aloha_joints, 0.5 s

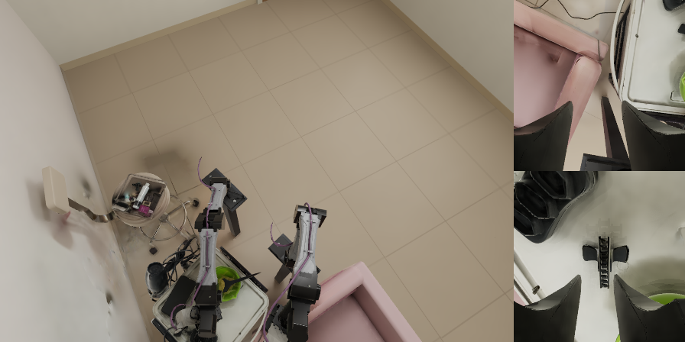R joints 46 143 132 -61 15 64, 388 154 59, 39 4 -92, -31 -94 -17, 32. L joints 35 64 71 -59 16 17, 236 350 245, 64 11 -76, 20 -98 3, 48. Camera 246 259 1342, -30 -30 -91, -71 70 0
[0.609, 1.124, 1.241, -1.028, 0.274, 0.299, 0.55, 0.807, 2.498, 2.303, -1.058, 0.259, 1.114, 0.37]

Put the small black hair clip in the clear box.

[0.609, 1.124, 1.241, -1.028, 0.274, 0.299, 0.56, 0.796, 2.534, 2.261, -0.989, 0.253, 1.100, 0.37]
